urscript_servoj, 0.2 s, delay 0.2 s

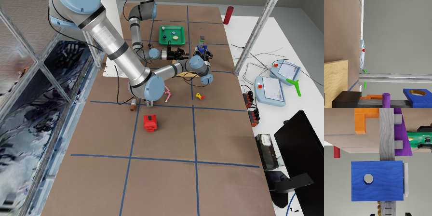R joints 49 -45 64 -142 236 38, 643 -37 245, -4 100 0, -100 -4 -1, 43. L joints -14 -157 -47 26 -348 40, 559 43 116, 100 3 0, 0 1 100, 32. Camera 410 -1103 1005, -3 57 -82, 100 6 1
servoj([0.8581, -0.7811, 1.1168, -2.4867, 4.1272, 0.6679]) # right
rq_move(131) # right
servoj([-0.2360, -2.7417, -0.8160, 0.4531, -6.0737, 0.7009]) # left
rq_move(162) # left

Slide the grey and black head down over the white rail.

rq_move(130) # right
servoj([-0.2317, -2.7416, -0.8180, 0.4581, -6.0780, 0.6984]) # left
